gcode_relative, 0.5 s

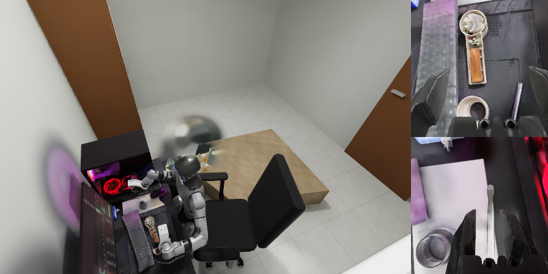R 344 -226 77, 68 -12 -72, -16 -99 0, 26. L 247 147 130, 12 -82 -56, -99 -3 -16, 84. Camera 188 689 1372, -29 -67 -69, -92 40 0

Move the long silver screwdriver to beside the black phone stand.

T1 G91 G1 X0.0 Y0.0 Z0.0 A0.0 B0.0 C0.0 S26.5
T2 G91 G1 X-15.4 Y33.6 Z-34.0 A13.7 B5.4 C-9.6 S84.0
